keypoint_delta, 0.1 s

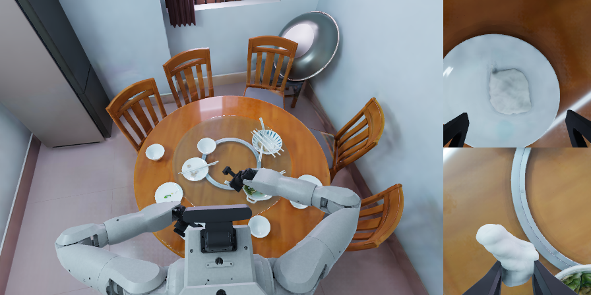R 67 1318 632, -36 90 23, 56 2 83, 27. L -170 1379 407, 17 98 -11, -52 0 -86, 89. Camera 1459, 0 83 56, 100 0 0

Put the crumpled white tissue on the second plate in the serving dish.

R531502500503500507500500498 L505503503497499494503500501
